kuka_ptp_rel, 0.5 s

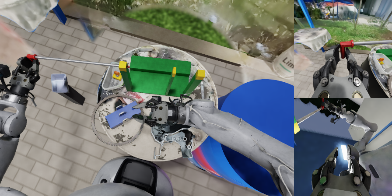R joints 12 -60 -39 -90 136 17 59, 334 71 233, -27 96 10, -89 -21 -40, 27. L joints 120 -54 -123 -114 42 -5 0, 419 510 223, 100 9 0, 9 -100 1, 14. Camera 233 -4 805, 27 8 -96, 28 -96 0

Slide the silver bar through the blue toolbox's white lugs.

R: PTP_REL {A1 -4.20, A2 -2.47, A3 2.16, A4 2.72, A5 1.23, A6 -2.28, A7 3.90}
R: GRIP(27.7)
L: PTP_REL {A1 -0.05, A2 -0.03, A3 0.00, A4 0.01, A5 0.01, A6 0.00, A7 0.00}
L: GRIP(0.0)
